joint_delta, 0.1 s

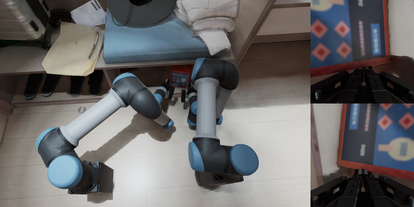R joints -190 -7 110 -258 -82 -94, 615 -288 59, 91 -2 -42, 42 -1 91, 1. L joints -233 -6 77 -224 -66 78, 663 -140 55, 81 -39 -43, -38 19 -90, 1. Camera -108 -2 1175, 46 -2 -89, -6 -100 -1

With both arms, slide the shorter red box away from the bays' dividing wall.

R491499503496498501499 L496502482510487506499
